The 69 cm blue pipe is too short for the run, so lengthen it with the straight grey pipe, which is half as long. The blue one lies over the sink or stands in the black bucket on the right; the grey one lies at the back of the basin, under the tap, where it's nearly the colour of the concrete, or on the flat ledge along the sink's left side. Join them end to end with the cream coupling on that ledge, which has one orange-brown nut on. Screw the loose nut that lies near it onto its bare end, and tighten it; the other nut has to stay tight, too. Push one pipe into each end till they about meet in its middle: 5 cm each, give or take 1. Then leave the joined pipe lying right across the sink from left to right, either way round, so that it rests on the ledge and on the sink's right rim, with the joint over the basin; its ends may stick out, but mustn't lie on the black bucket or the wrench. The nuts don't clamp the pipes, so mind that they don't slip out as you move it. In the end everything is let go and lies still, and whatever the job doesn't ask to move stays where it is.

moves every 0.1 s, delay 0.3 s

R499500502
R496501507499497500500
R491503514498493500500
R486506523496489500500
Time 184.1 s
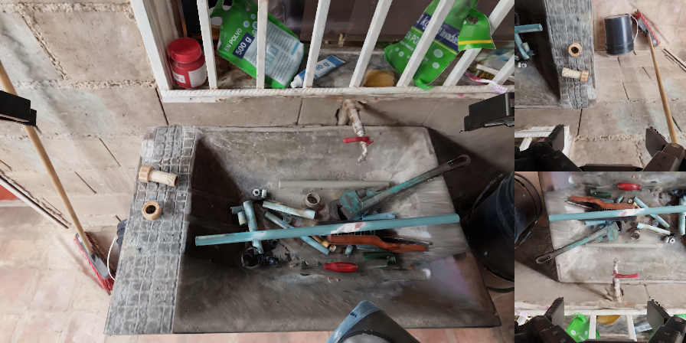C558 R588589325500588547400501498088 L412589325500587549400499500087

R479509531495487500500
R470513538494484500500
R460517544493482499500
R449524549492479498500
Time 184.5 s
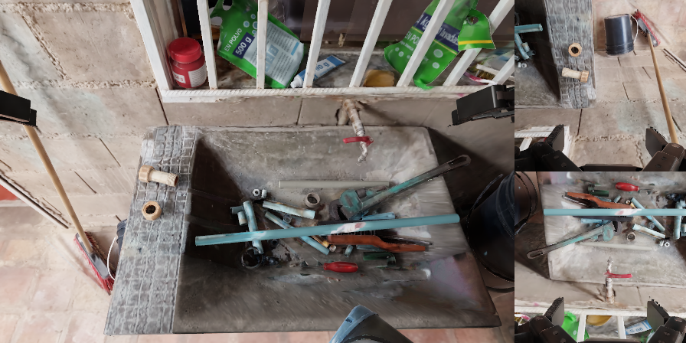C558 R584590331495590544401500489088 L412589325500587549400499500087

R436530551492477498500
R422538550492476497500
R408545546492475496500
R395553540492474495500
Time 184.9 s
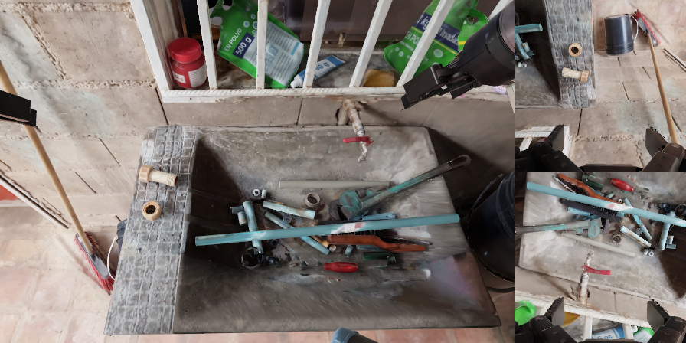C558 R569597347487593534406500466088 L412589325500587549400499500087

R384559530492473494500
R376565517493473493500
R372570503494474493500
R371574488495474493500
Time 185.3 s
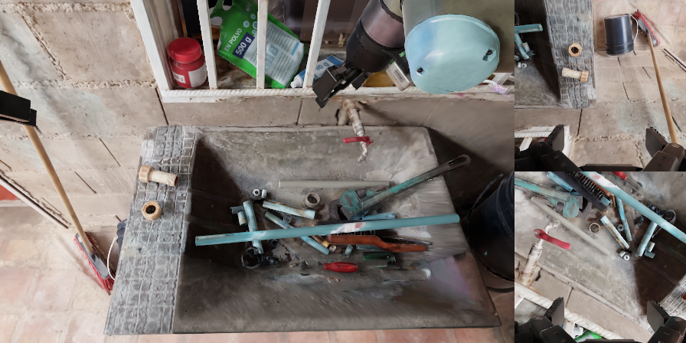C558 R534614363483597519422499438088 L412589325500587549400499500087

R374576475495475493500
R382575462496476492500
R392572454497479493500
R407567450498481493500
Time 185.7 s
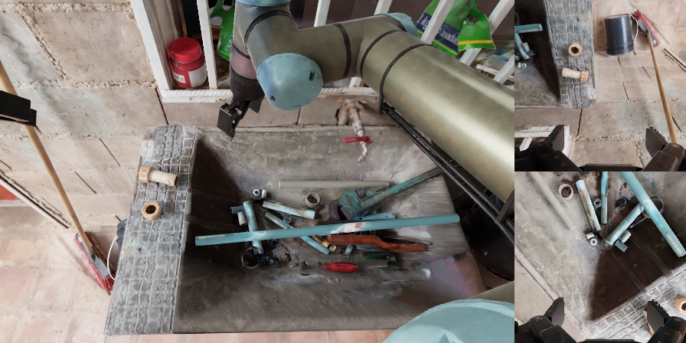C558 R488640363488599507447499415088 L412589325500587549400499500087

R422559451499484494500
R440549455499486495500
R456537464500490497500
R474523478500494498500
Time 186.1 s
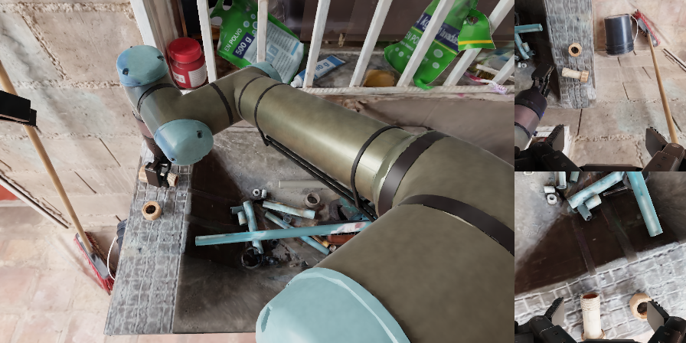C558 R450665347496600501471499404088 L412589325500587549400499500087

R489511491
R497503498
hold
hold
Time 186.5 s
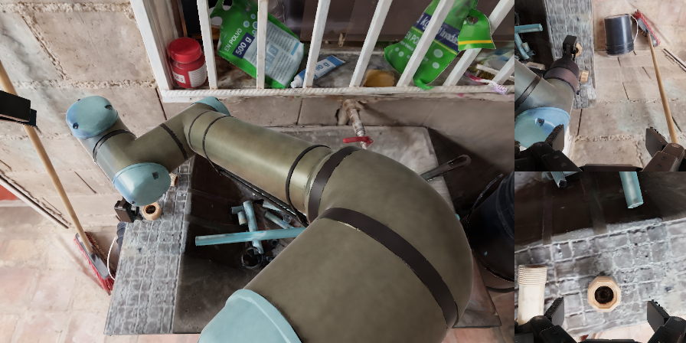C558 R435678335500600500483500402088 L412589325500587549400499500087

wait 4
R501504501500500500494 L500500500500489494500
R501508501500500500494 L500500500500480489500
R501510501500500500494 L500500500500477487500
R501510501500500500493 L500500500500479489500
R501509501500500500493 L500500500500481489500
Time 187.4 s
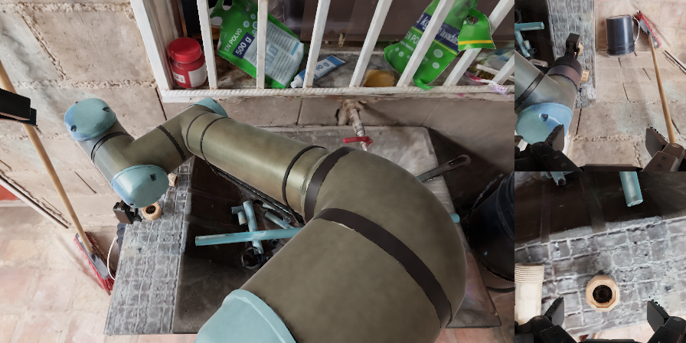C558 R434679335500600500483500401085 L412589325500587549400503493087

R501509500500500500494 L500500500500481489500
R501507500 L500500500500484491500
R502507500500500500494 L500500500500485492500
R501506501500500500494 L500500500500486493500
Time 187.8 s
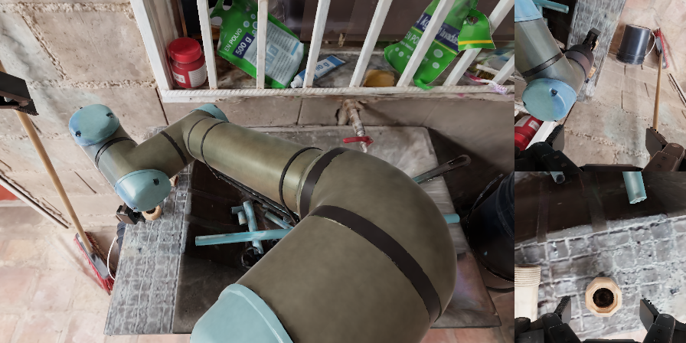C558 R434682335500600500483500401075 L412589325500588548407518467087

R501506501500500500494 L500500500500487493500
R501505501 L500500500500488494500
R501504501 L500500500500490494500
R501505501 L500500500500491495500
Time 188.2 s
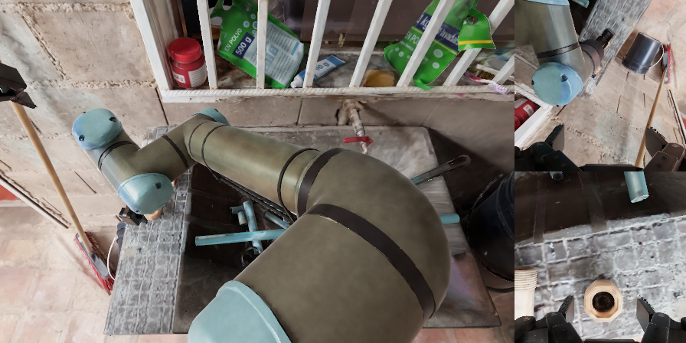C558 R435684335500600500483500401069 L412589325500588548418527450087

R501504501 L500500500500493496500
R501503501500500500493 L500500500500493496500
R501503500500500500493 L500500500500494496500
R501503500500500500494 L500500500500493496500
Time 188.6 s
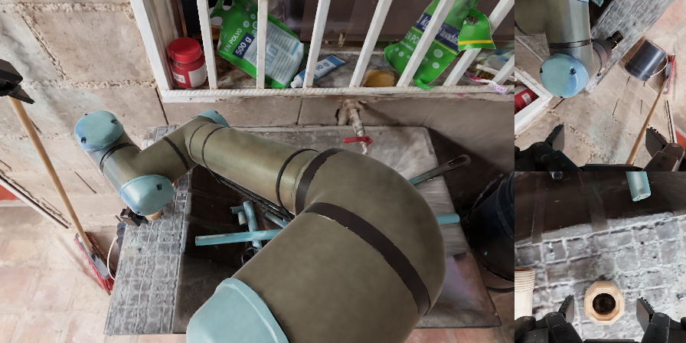C558 R435686335500600500483500401069 L411589325500588548427533440087

R501504500 L500500500500494497500
R501503501 L500500500500493497500
R501503501 L500500500500494496500
R501503501 L500500500501493496500
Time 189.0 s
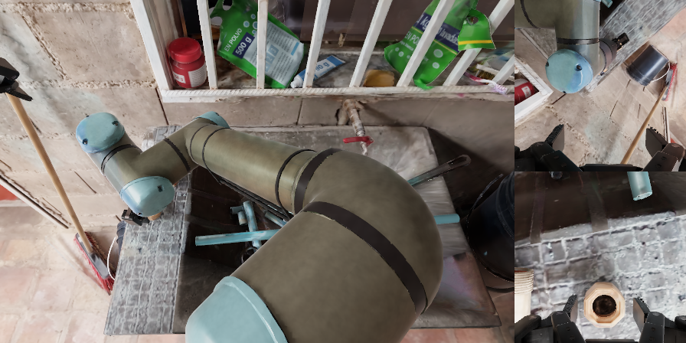C558 R435687335500600500483500401063 L411589325500588548434536434087

R501503500 L500500500501494496500
R501504500 L500500500500493497500
R501504500 L500500500500493497500
R501503501 L500500500500494497500
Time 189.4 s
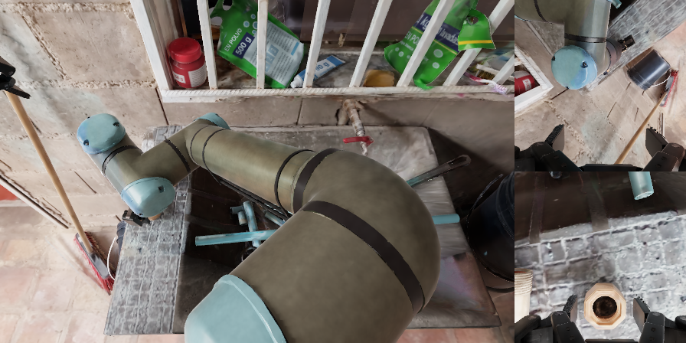C558 R435688335500600500483500401063 L411589325500587549441539429087

R501502501 L500500500500483490500
L500500500500473484500
L500500501500477487500
L500499501500491495500
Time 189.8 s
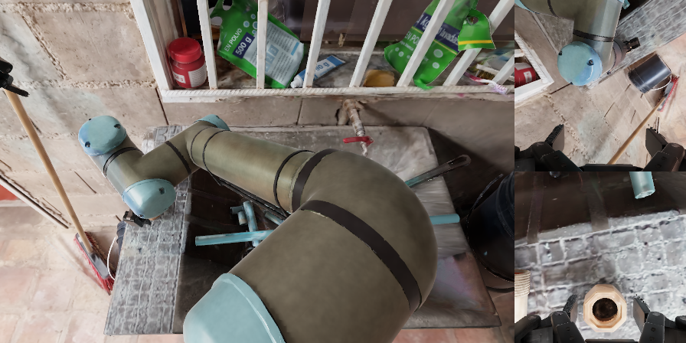C558 R435689335500600500483500401063 L411589325499587549450542424087

hold
hold
hold
hold
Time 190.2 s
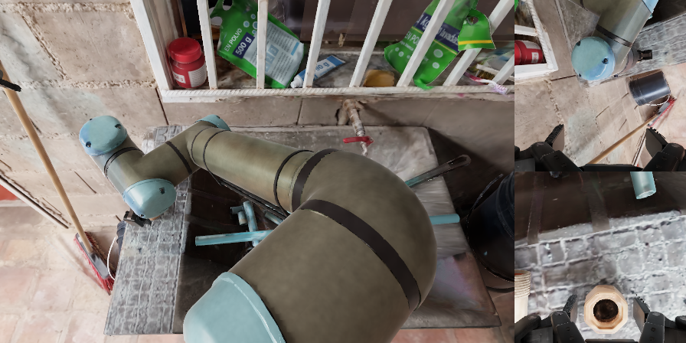C558 R435689336500600500483500401063 L411589325500588548474547416087

R500500500500500500460
R500500500500500500460
R500500500500500500460
R500500500500500500460
R500500500500500500460
R500500500500500500460
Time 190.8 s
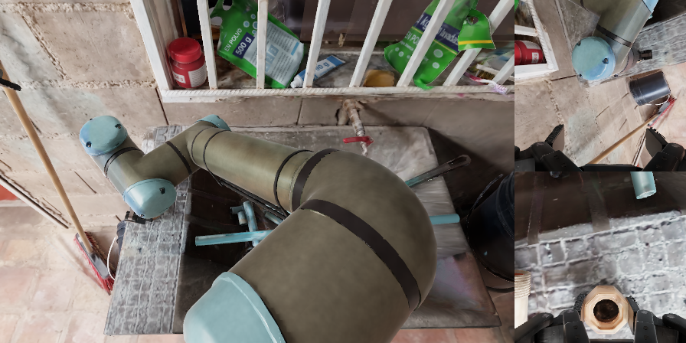C558 R435689336500600500483500401046 L411589325500588548473547416087

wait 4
R500495500
R500490500
R500485500
R499483501
R499483501
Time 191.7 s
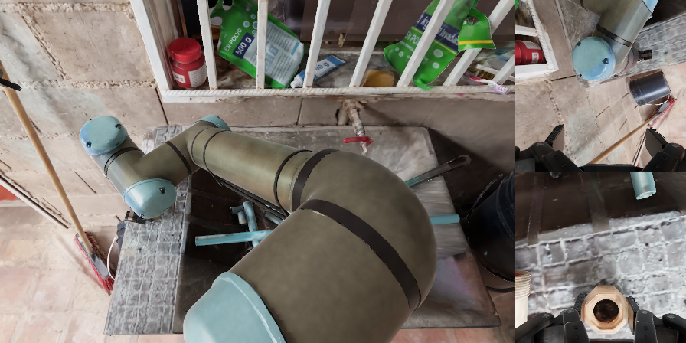C558 R435689335500600500483500401046 L411589325500588548473547416087

R499483501
R499483501
R499483500
R499483500
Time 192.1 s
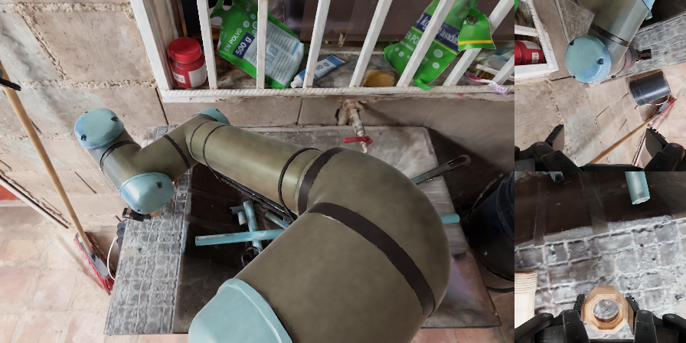C558 R435684335500600500483500401046 L411589325500588548473547416087

R499483500
R499488501
R499493501
R499497501
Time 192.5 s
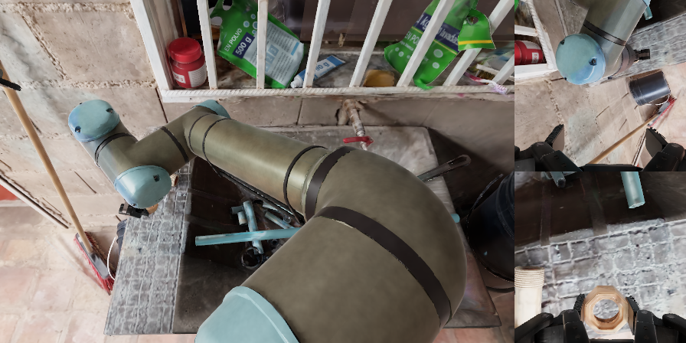C558 R435679335500600500483500401046 L411589325500588548473547416087

R499498500
R499498500
R499498500
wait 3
R515491508
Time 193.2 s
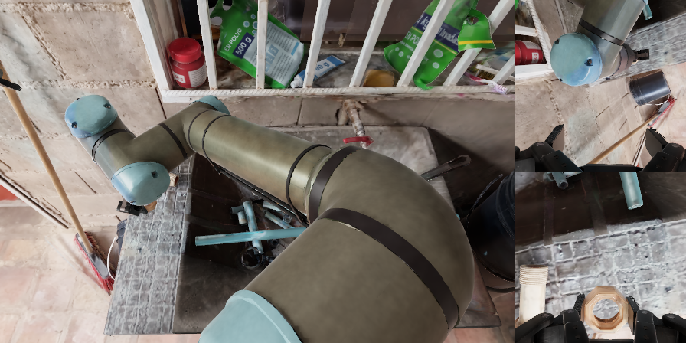C558 R435677336500600500483500401046 L411589325500588548473547416087

R555468526
R606441542
R585454531
R600451523
R612452512
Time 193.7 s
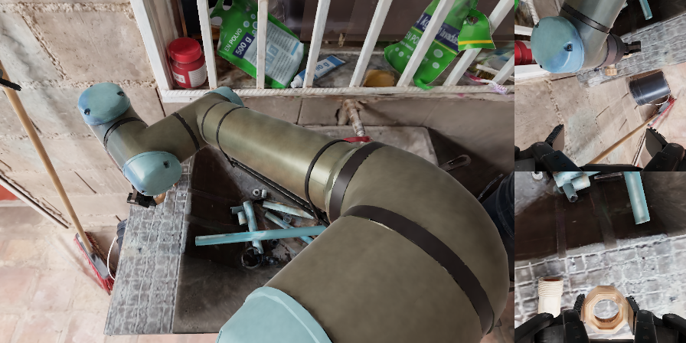C558 R447670341500600500483500401046 L411589325500588548473547416087

R599457510
R576470499
R551483495
R543485496
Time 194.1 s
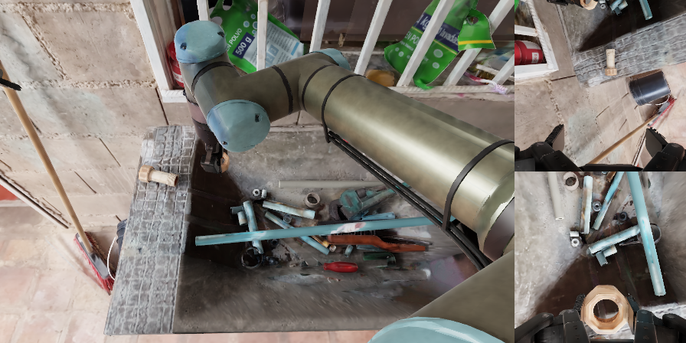C558 R486650350500600501483501402046 L411589325500588548473547416087

R510497498
hold
hold
hold
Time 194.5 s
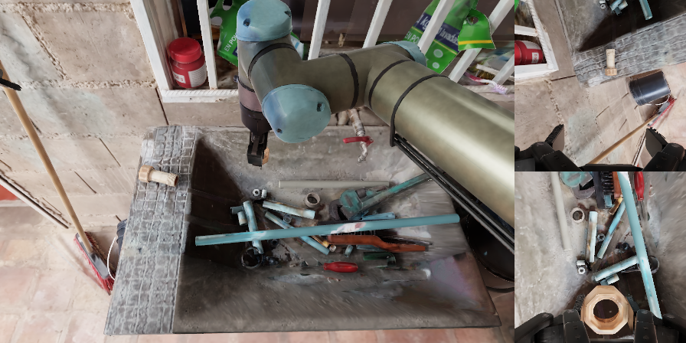C558 R504643349500600501483501401046 L411589325500588548473547416087

hold
L502505504499499501500
L507518517496498502500
L515539535492496505500
L522562550488495508500
L529581557486494511500
L533597557485494514500
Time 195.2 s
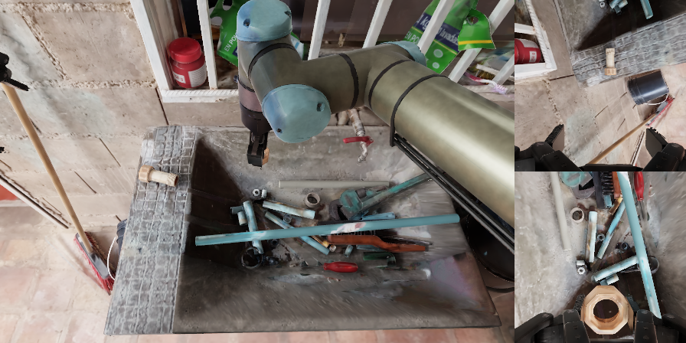C558 R504643348500600500483500401046 L413592328498589546474544414087

L536607551485494516500
L536613541486494518500
L533612529488495519500
L527604518491497519500
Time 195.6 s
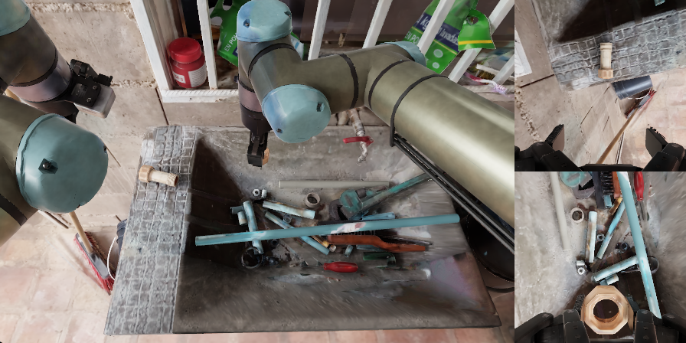C558 R504643348500600500483500401046 L423622348481594529476524406087

L520590510493499517500
L514569504496500513500
L508544500498500508500
L503520499499500504500
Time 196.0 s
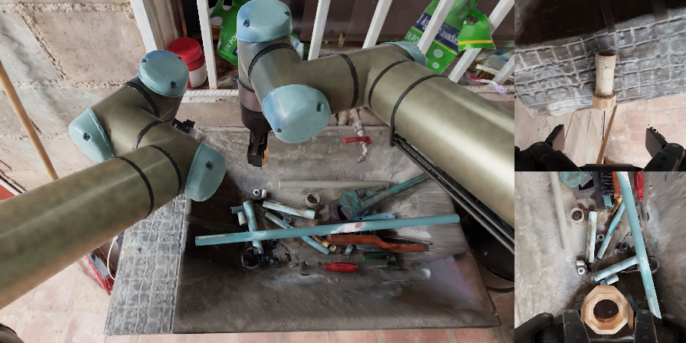C558 R504643348500600500483500401046 L435661359458590514478505403087

L500505499
hold
hold
hold
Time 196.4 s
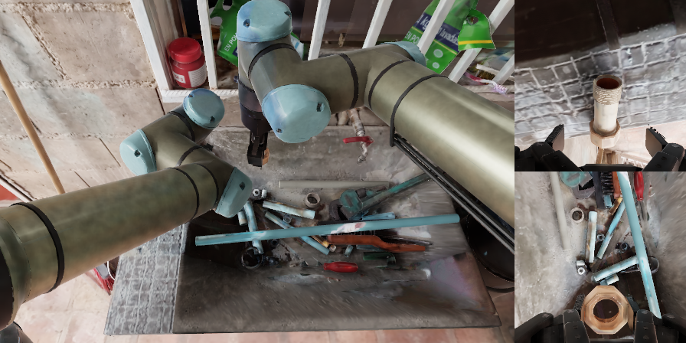C558 R504643348500600500483500401046 L437676359450586511478500402087

L499504500500500499487
L498508500500500498487
L498508499500500499487
L497508499500501499487
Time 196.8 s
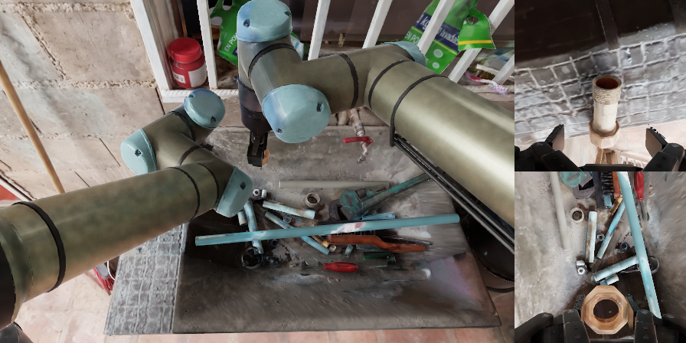C558 R504643348500600500483500401046 L437676359450586511478500402087

L497509499500501499487
L497510499499501499487
L498509499
L498507499
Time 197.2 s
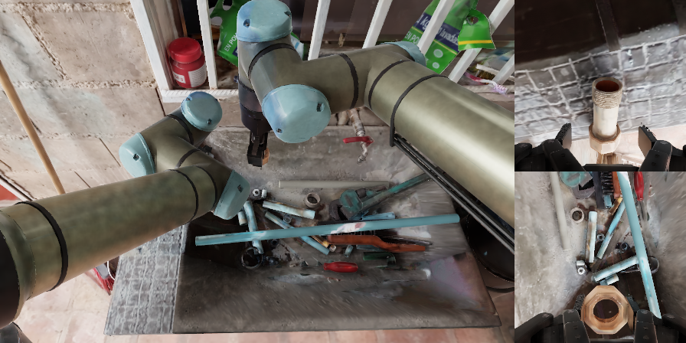C558 R504644348500600500483500401046 L437679359451587512477500403068

L498507500
L497507499
L498507500500500500494
L498506500500500500494
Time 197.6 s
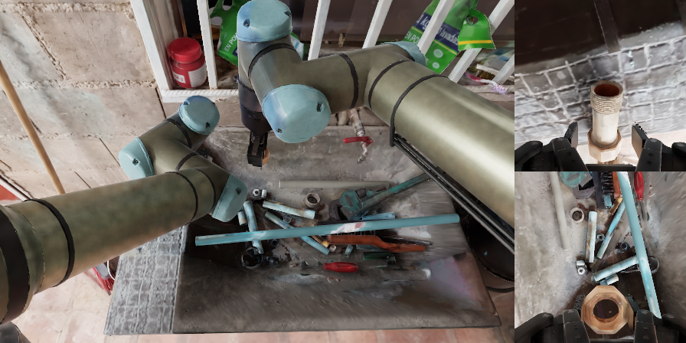C558 R504644348500600500483500401046 L436682359452587511477500403061

L498505500500500500495
L498505499
L498504499
L498504500
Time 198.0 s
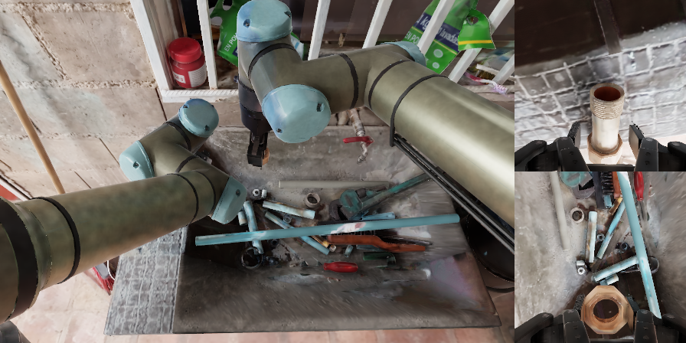C558 R504644348500600500483500401046 L436684359452587512477500403055

L498503500
L499504500
L499503499
L499504499
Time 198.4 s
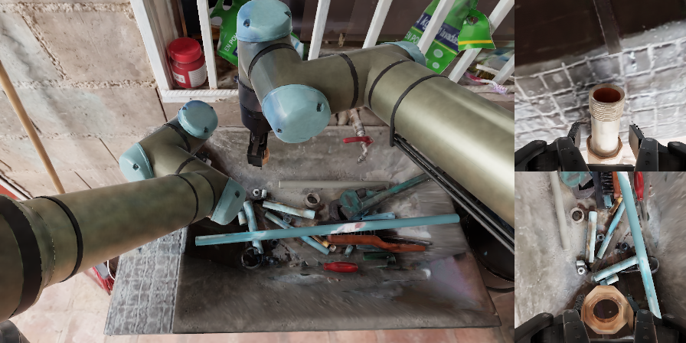C558 R504644348500600500483500401046 L435685359452587512477500403056

L498503499
L498504500
L498504500
L499504500
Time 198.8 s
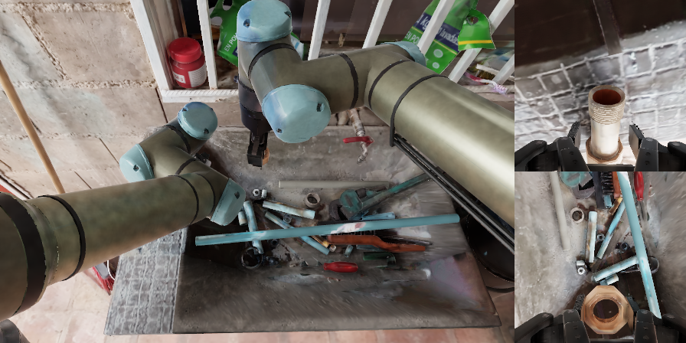C558 R504644348500600500483500401046 L435686359452587511477500403056

L499503500
L498503500
L498503499
L499502499
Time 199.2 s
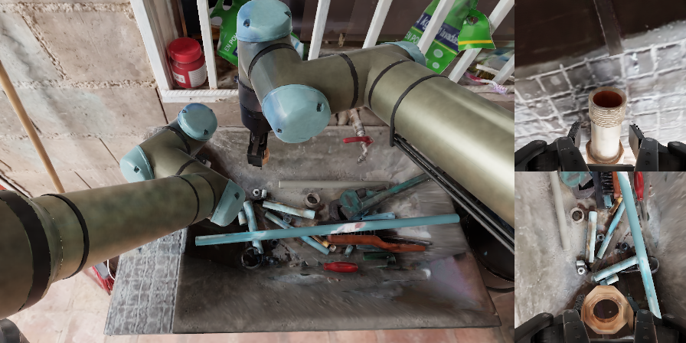C558 R504644348500600500483500401046 L435687360452587512477500403056

hold
hold
hold
L500501500500500500460
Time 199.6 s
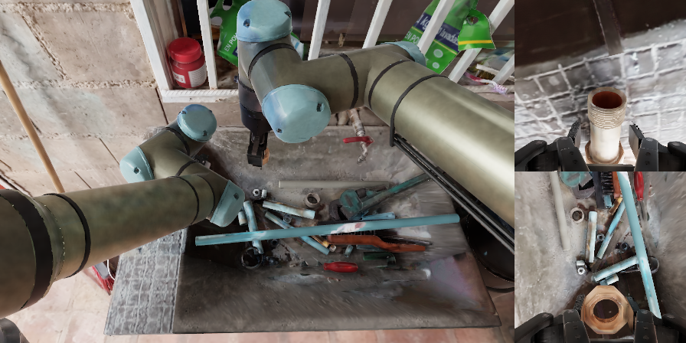C558 R504644348500600500483500401046 L434687359452587511477500403056

L500501500500500500460
L500500500500500500460
L500500500500500500462
L500500500500500500467
L500500500500500500467
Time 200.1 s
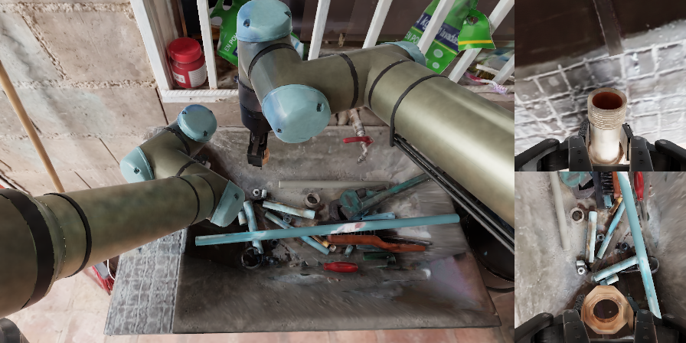C558 R504644348500600500483500401046 L434688359452587511477500403035

L500500500500500500467
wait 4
L502495499501498496490
L504489499503495492490
L505485498504494490490
L505485498504494490490
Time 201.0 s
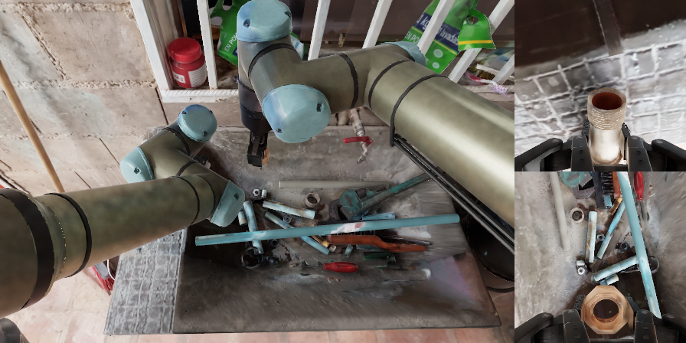C558 R504644348500600500483500401046 L435688359452587511477500403033

L506487497504494490490
L507488498504494490490
L509490497505493488490
L510490497505492486490
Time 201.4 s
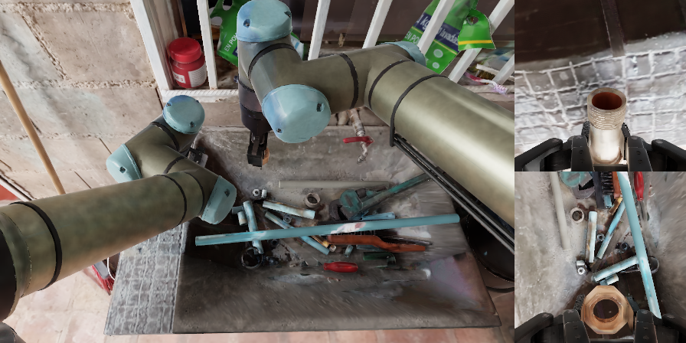C558 R504644348500600500483500401046 L436683359462592512484507401033

R495500500 L511492496506491485490
R490500499 L512493496506491485490
R485500499 L512494496506491485490
R485500498 L513494496506491484490
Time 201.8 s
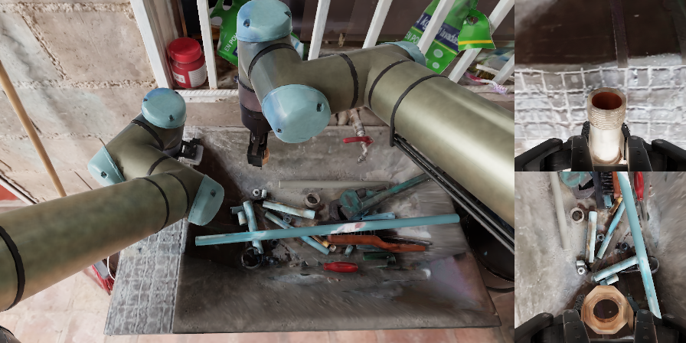C558 R504644348500600500483500401046 L440679358475596515495514401033

R485499499 L513495496506491484490
R485499499 L514495495506491484490
R485499499 L513495495506491485490
R485500498 L513494495506491485490
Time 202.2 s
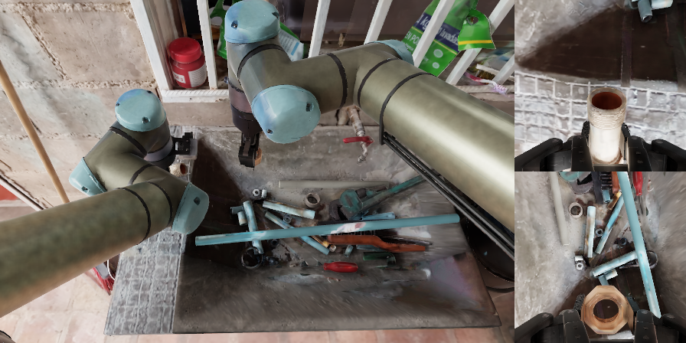C558 R499644348500600500483500402046 L445677356492598521510521403033

R485500498 L513495496506491485490
R485499499 L513494496506491484490
R485499499 L514495496506491484490
R486499499 L513494496506491484490
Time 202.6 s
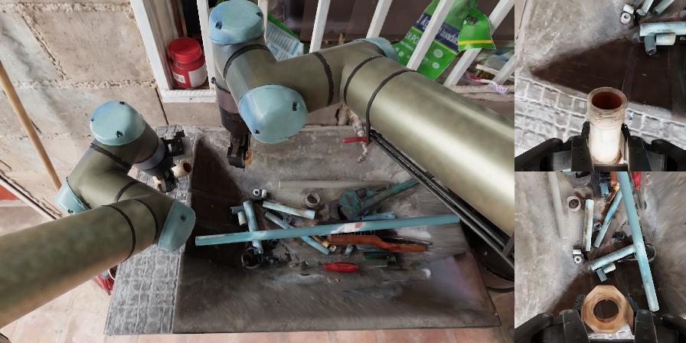C558 R494644347500600500483500402046 L450676354508596528525525407033

R486500498 L513495496506491485490
R485500499 L513495495505491485490
R485500499 L513496495505491485490
R485499499 L514495495505491484490
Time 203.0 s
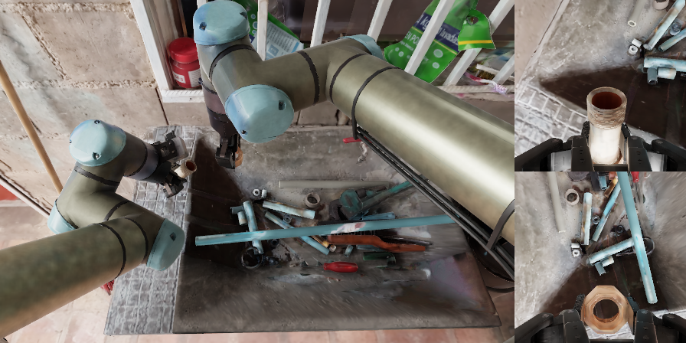C558 R489644347500600500483500402046 L455674353523590537541526412033

R486499498 L513496495506491485490
R486499498 L513495495506491485490
R490500499 L509498497504494490490
R491500499 L508497498503495491490
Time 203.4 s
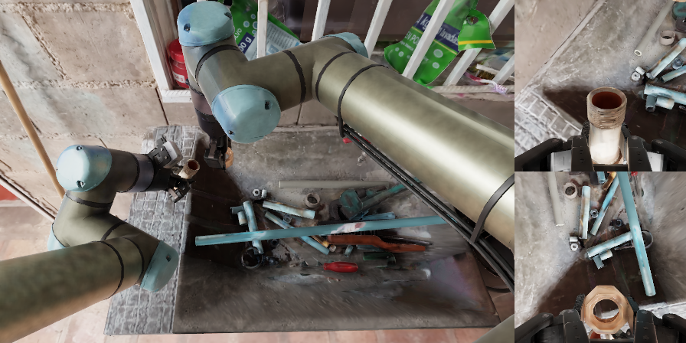C558 R483644347500600500483500402046 L459672352535581547555522420033

R491499499 L508497498503495491490
R490499499 L509497496504494490490
R491499500 L508498497503495491490
R492500500 L507498497503495492490
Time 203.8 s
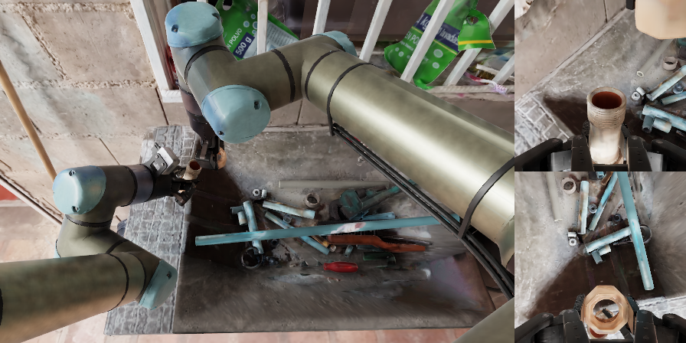C558 R480644346500600500483500402046 L463670351542573554565518426033

R492500499 L506497498503495492490
R493500499 L506498498503496493490
R493499499 L505498499502496494490
R494499500 L505499498502497494490
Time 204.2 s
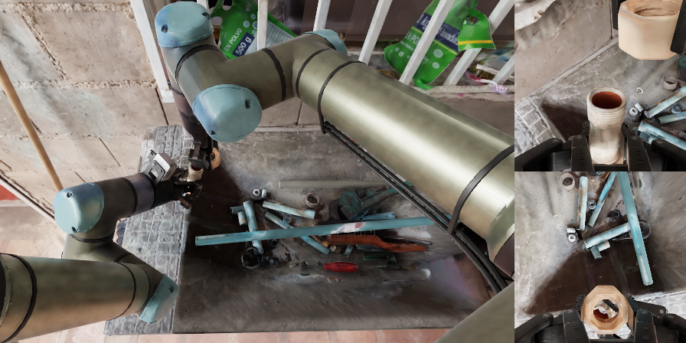C558 R477644346500600500483500402046 L466669349546565560572513431033

R494499499 L505498498502497495490
R495500499 L504499498502497495490
R495499499 L504499499502497496490
R496500500 L503499499501497496490
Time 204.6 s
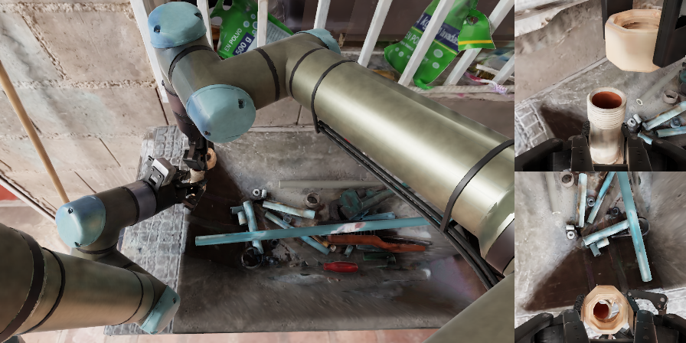C558 R474644346500600500483500402046 L468668349548559565576509435033

R497499500 L503499499501498497490
R497500500 L502499499501499497490
R497499500 L502500499501499497490
R496500500 L502499499501498497490
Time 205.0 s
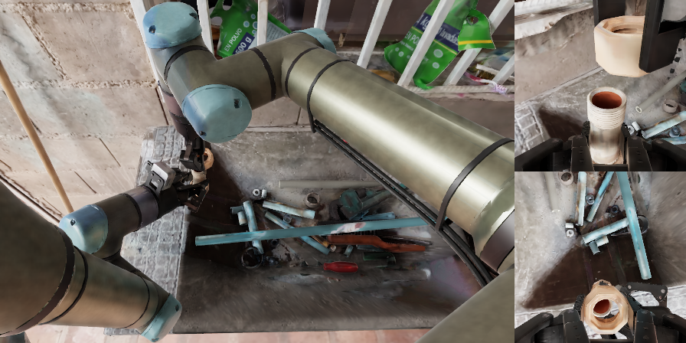C558 R473644345500600500483500401046 L469668348549555568578506438033

R497499500 L502499499501498497490
R497499500 L502499499501498497490
R497499500 L502500499501499497490
R496500499 L503499499501498497490
